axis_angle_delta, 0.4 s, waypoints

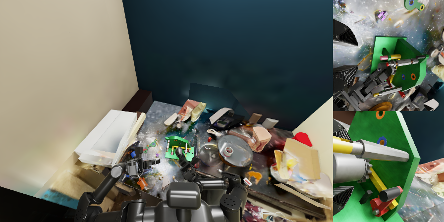R 509 -46 59, 92 22 -33, -11 -65 -75, 69. L 372 149 184, 47 -58 -67, -22 -81 55, 35. Camera -75 76 1192, 70 -1 -71, -2 -100 0

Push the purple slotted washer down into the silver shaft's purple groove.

right position: -10.9 -5.9 7.4; rotation: -0.07 0.58 0.81 27.2; gripper: 7.0
left position: 0.0 0.0 0.0; rotation: -0.14 -0.08 0.99 0.1; gripper: 3.6
